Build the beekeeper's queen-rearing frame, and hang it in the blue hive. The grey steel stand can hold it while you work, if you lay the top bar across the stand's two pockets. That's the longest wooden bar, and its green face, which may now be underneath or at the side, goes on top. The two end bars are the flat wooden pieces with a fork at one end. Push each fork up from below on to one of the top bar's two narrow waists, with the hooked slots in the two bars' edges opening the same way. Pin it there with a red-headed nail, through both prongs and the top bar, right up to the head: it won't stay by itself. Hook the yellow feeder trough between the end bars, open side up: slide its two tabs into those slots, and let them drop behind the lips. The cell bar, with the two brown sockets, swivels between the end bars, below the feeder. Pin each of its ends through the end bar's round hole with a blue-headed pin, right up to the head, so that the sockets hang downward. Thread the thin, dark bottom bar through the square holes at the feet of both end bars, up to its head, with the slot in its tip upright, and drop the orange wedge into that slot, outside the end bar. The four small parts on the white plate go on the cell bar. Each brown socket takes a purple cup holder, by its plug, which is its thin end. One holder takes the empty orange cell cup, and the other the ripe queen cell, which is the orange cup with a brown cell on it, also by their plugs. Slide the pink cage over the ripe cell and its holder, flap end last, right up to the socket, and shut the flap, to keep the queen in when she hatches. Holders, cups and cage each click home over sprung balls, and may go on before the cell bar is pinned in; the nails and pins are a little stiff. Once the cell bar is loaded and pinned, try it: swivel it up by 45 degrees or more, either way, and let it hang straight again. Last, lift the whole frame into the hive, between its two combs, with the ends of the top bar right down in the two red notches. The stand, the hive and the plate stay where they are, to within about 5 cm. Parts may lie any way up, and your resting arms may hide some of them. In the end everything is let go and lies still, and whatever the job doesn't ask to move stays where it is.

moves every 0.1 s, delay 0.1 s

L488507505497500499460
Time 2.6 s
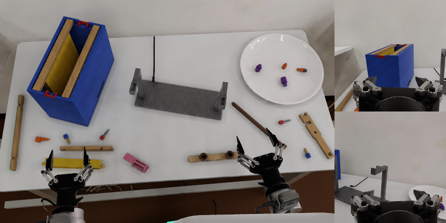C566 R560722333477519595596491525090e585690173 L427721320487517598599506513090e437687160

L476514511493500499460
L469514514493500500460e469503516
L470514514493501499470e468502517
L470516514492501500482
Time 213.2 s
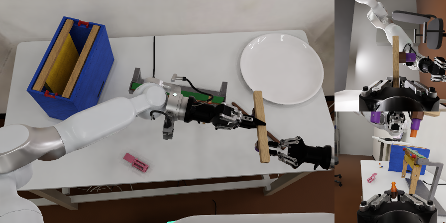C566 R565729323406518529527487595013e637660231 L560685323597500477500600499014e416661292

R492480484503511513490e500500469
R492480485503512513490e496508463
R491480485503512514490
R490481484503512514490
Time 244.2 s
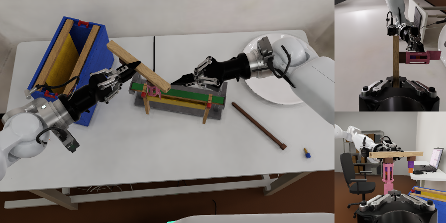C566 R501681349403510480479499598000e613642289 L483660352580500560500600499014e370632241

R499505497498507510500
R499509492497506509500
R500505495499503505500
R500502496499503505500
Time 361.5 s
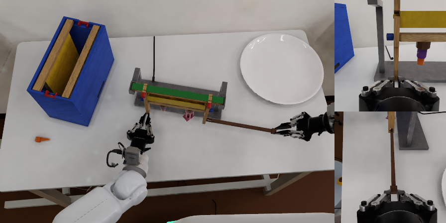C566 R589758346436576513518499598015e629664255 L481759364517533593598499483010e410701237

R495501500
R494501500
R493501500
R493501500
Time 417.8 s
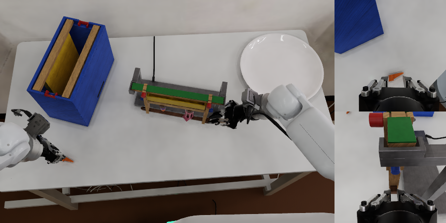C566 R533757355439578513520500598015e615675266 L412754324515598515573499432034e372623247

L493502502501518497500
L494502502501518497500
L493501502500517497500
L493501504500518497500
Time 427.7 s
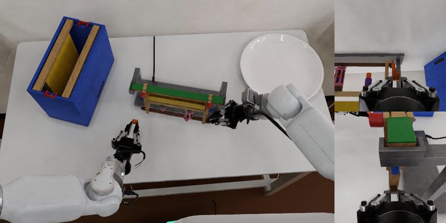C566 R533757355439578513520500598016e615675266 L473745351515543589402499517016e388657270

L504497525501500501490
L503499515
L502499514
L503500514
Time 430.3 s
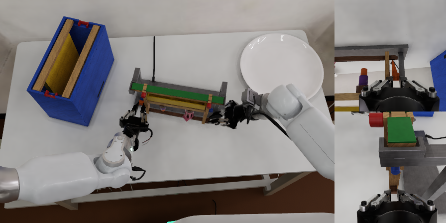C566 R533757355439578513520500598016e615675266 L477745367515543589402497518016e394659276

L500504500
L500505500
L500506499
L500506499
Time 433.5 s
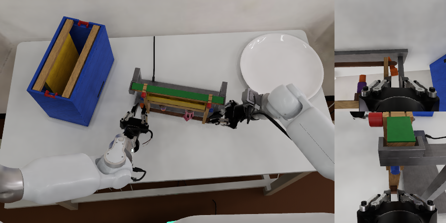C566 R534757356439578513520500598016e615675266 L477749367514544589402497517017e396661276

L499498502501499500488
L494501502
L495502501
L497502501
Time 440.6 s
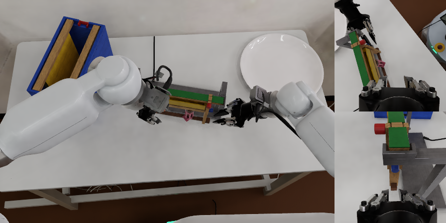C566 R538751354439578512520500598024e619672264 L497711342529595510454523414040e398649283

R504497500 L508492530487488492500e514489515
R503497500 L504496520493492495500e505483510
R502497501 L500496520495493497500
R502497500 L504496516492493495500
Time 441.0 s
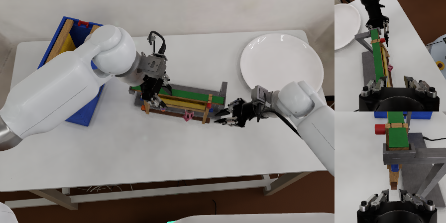C566 R539751354439578512520500598024e619672264 L500709350538592500467513406040e402647288

R502497500 L505495519493493495500
R502498500 L502497512496495497500e504487506
R502499500 L502499509496496498500e503484506
R502499500 L499498511497496499500
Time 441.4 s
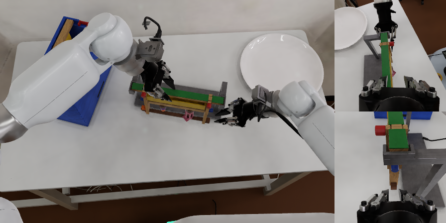C566 R539750354439578513520500598024e619672264 L502707355545589495475507403040e405645291

L501498512497496498500
R501499500 L503497509496497498500
L503497508496497498500e505489506
R501499500 L503497509497497498500e504487505
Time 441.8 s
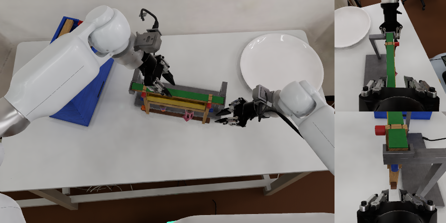C566 R539750354439578513520500598024e620671264 L503707358548588492479502402040e407643293

L500498510498497499500
L500499506
L500500503
hold
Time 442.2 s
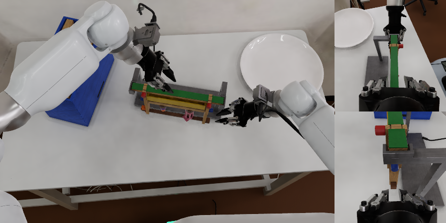C566 R539750354439578513520500598024e620671263 L503706360550586491482500402040e408641294

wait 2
L503510500
L504518500
L504518499
L503514500
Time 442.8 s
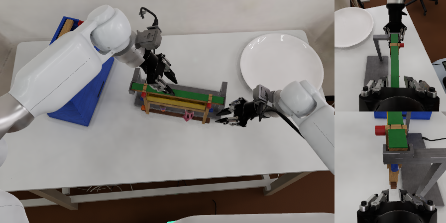C566 R539750354439578513520500598024e620671263 L505710360550586491482500402040e409642294

L503512501e503496503
L503512500e503494503
L501509501500499501500
L501503501
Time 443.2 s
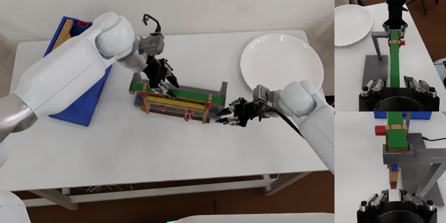C566 R539750354439578513520500598024e620671263 L506715360550586491483500402040e410642295

L502503500
L503506499
L504508499
L503507499e504496503
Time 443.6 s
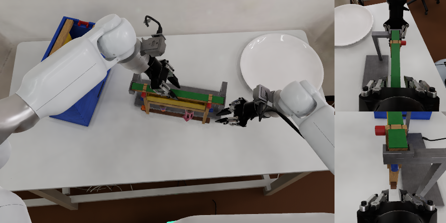C566 R539750354439578513520500598024e620671263 L507717360550586491483500401040e410643295

L501504500e502495502
L499501501
hold
hold
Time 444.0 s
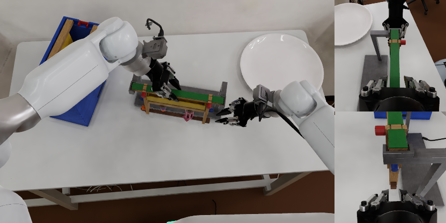C566 R539750354439578513520500598024e620671263 L508718360550586491483499401040e411642295

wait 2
L500500501500500501460
L500500501500500501460
L500500500500500500473
L499500499500500500480
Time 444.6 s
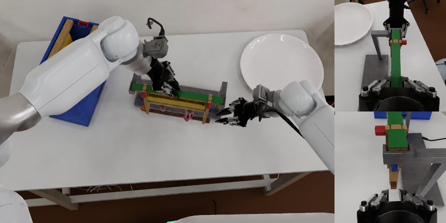C566 R539750354439578513520500598024e620671263 L508718360549587491483500401022e411642296

L499500499500500500480
L500500500500500500480
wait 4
R504499500500502500500 L500494500
R507498499500504500500 L500487500
R510499498500506500500 L496477493500499500490
R511500496499506499500 L493470487500497499490
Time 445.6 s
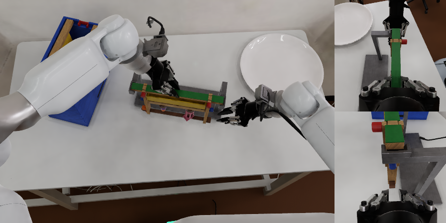C566 R541749354439578515524500597024e621671262 L507716360549587491484499401022e410641295

R510500496499504499500 L487480477500495499490
R508500498500503500500 L484493469500494500490
R507500498500504500500 L481501461498494501490e467496475
R507501497500504500500 L476495469498491501490e468491474
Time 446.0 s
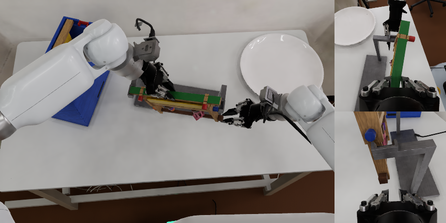C566 R544748354440578518530500595024e623670259 L503708352551586497492502400024e400638288

R507500497500504500500 L472486478498489501490
R508501498499504499500 L473482486499489501490
R507500498500503499500 L478474498499490500474
R506499498500503500500 L484466508500491499474
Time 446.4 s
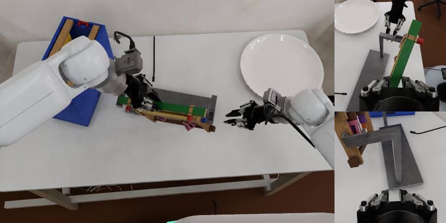C566 R547748353442579521535501594024e625669256 L493704345549587503507499400027e389634278

R507500497500504500500 L487461512501491499474
R508501498500504500500 L482467517502490501477e495444491
R507501497499503500500 L481469515502490501478
R508501498499504499500 L481469516502490501478
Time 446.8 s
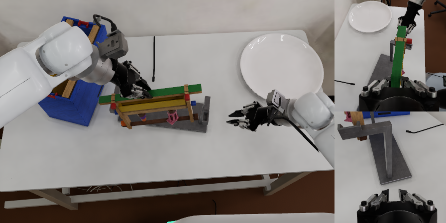C566 R549747352443578524539501592024e627668253 L487690348550586509521498402023e387617274

R507499499500504499500e506492496 L482468515501490501478
R506500498500503500500e507492496 L482468516501490501490
R508500497500503499500 L481467518502490501490
R508500498500503499500 L479469518502490501490
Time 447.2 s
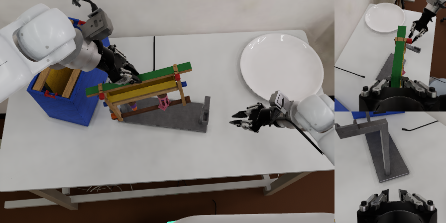C566 R552747352444579526544501590024e629666252 L480678353548586516535498406023e387601270

R507500497500503500500 L478471520502489501490
R508500498500504500500 L477471521501488500490
R508500498500504499500 L473475523502487501490
R507500497500504499500 L470479526502486501490e512470488
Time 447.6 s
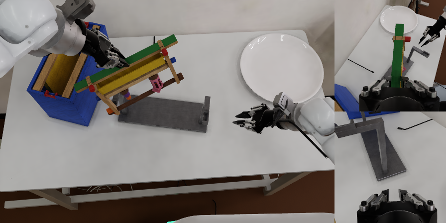C566 R555746352446579529549501587024e630665249 L472668359545586523549497413023e390588265

R506500497499504500500 L471484523502488501490
R507501497499503500500e506490497 L471487525502488501490
R508500499500503500500e506489498 L470492525501486500490e510484496
R509500499500503499500 L471495523501487501490e511484498
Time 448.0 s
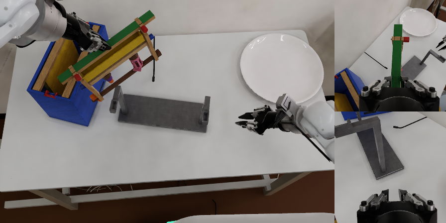C566 R557746351447579531553502585024e632663247 L460663367540586531564498423022e393581262

R508499499500504499500 L470497523501488501490
R507500497500504499500 L470500524501488500490
R507500497500503500500 L469502525501488500490
R507501497500503500500 L470503524501488500490e511493506
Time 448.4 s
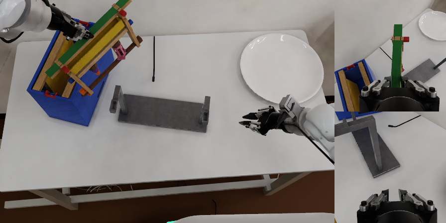C566 R559745351449579534557501582024e634661246 L448664375533587538576499436022e396578262

R507500498500504499500e505490498 L470503524501487500490e513492507
R506500497499504499500e505489499 L468502524501487501490
R508500498500503499500 L468501525501487501490
R508499499500503500500 L469503525501487501490
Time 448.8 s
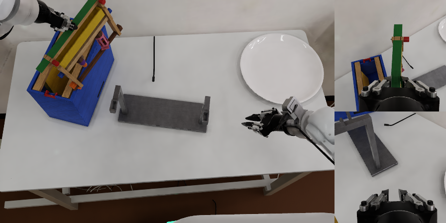C566 R562744350452580536562502579024e635658244 L436666384526587543587499450022e400576265

R507500497500503500500 L472502523501489501490e516494511
R505500499 L481500515501493501490e519489508
R504501498500502499500 L480499513501494502490
R504501499e503491502 L480499514501493501490
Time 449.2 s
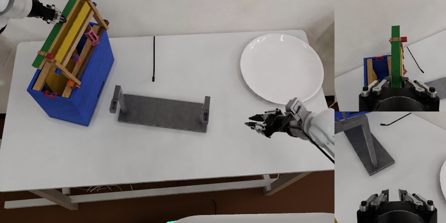C566 R564744350453580538565501576024e636656243 L428668390520587546593498463022e405575270

R503501498499502500500e503490502 L479499514501493501490e515494508
R505500500 L482499512502495502490e519490507
R503499501 L484497510502496503490
R502500500 L485497509501496502490
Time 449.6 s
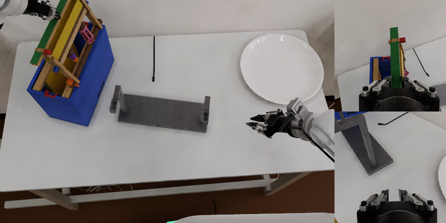C566 R565744349454580539566502575024e637654243 L424669393517587547595498469022e409573272

R502501499500501500500 L488497509501496501490e515494506
R502501499 L493498507e520491507
R502501499e502492502 L491497507501498501490
Re502491502 L489496507501497501490
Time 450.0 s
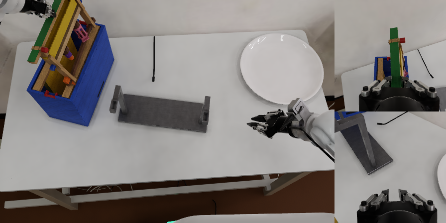C566 R565744349454580539567502575024e637654243 L420670395515587547596498472022e414571275

R503500501 L493496506e510496503
R502499501 L495496504e509496502
L495496503
L495496503
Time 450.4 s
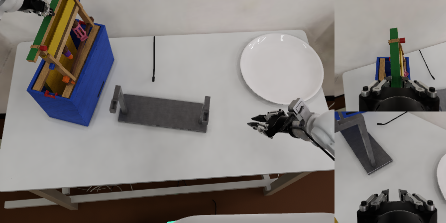C566 R566744349454580539567502575024e638652244 L419670396514587548597498474022e417571276

L495496503
L495496503
L496496503
L497497502
L502499500
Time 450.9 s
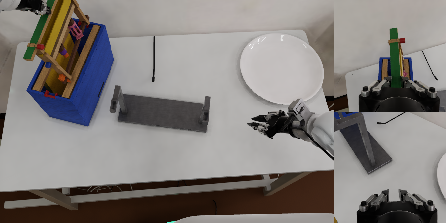C566 R566744349454580539567502575024e638652244 L417669397513587548597500475022e416571276

L503499500
L502500500
L502500500
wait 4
L501500499500500502490
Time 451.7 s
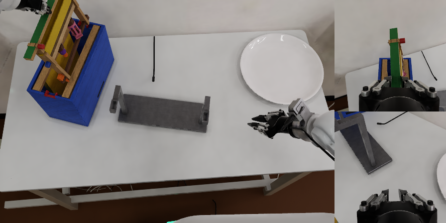C566 R566744349454580539567502575024e638652244 L418669397513586549597500475022e417571276

L501499499500500503490
L501498499500501504490
L499498499499501504490e523490504
L498499498499501505490e526490504
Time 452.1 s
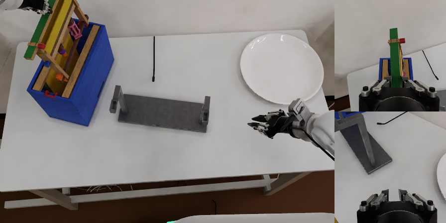C566 R566744349454580539567502575024e638652244 L419669397511587548597502474022e419569276

L495498499500500506490
L496498499500500505490
L498499499499500504490
L499498499499501504490
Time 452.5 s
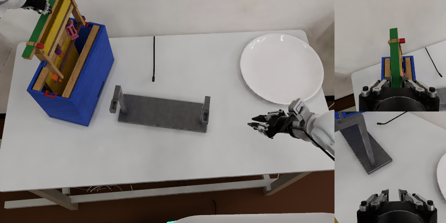C566 R566744349454580539567502575024e638652244 L418668396506588547596508473022e425567277

L498497499500501505490
L497497500500500505490
L498498499500500505490
L498499498500501505490
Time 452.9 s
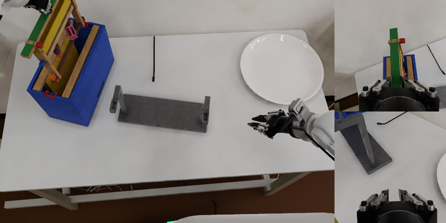C566 R566744349454580539567502575024e638652244 L418667396502588547595513472022e428566277

L498499498500501505490
L498499499500500503490
L498499500
L497500500
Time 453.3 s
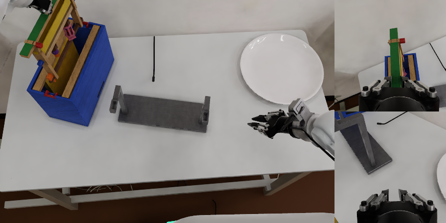C566 R566744349454580539567502575024e638652244 L419667396499588547594517471022e429565277

L497500500
L497500500
L498500500
hold
hold
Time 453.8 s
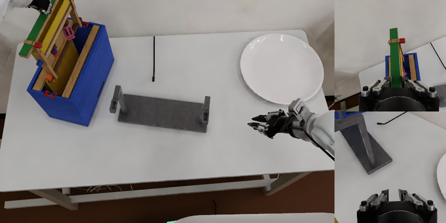C566 R566744349454580539567502575024e638652244 L418667396498588547594517471022e430565278

hold
L499509500
L499518500499499501490
L501526498
L502527498
L502525499
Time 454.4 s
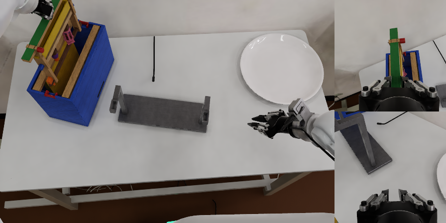C566 R566744349454580539567502575024e638652244 L417673396496589546594518472022e430567280

L502525499
L501526498
L501526498
L501525498e491512507
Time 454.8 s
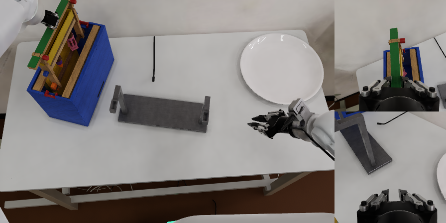C566 R566744349454580539567502575024e638652244 L417684396496589546594519472022e429571283

L502525499e491512507
L502525499
L502526499
L501525499
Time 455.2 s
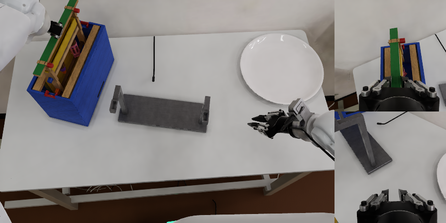C566 R566744349454580539567502575024e638652244 L418692396496589546594519472022e427575286

L501525498
L501524499
L501525499
L501516500e493510504
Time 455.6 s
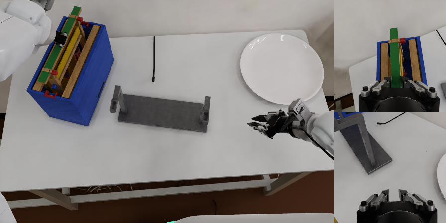C566 R566744349454580539567502575024e638652244 L418702396497589546594518472022e426580289

L500512500e492509503
L500512501
L501515499
L500510499
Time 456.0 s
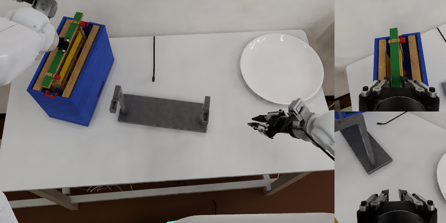C566 R566744349454580539567502575024e638652244 L418707396497589546594518472022e424583291

L500507500
L500506501
L500508500
L500508500
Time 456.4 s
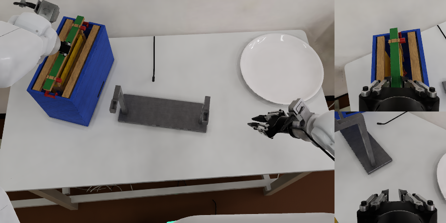C566 R566744349454580539567502575024e638652244 L418710395497589546594518472022e424585292

L500508500
L500508500
L500505500e493505500
Le493503499
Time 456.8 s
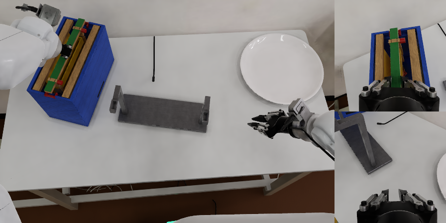C566 R566744349454580539567502575024e638652244 L418713395497589546594518472022e424587292

hold
hold
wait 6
L501502501
L501505502499500501490
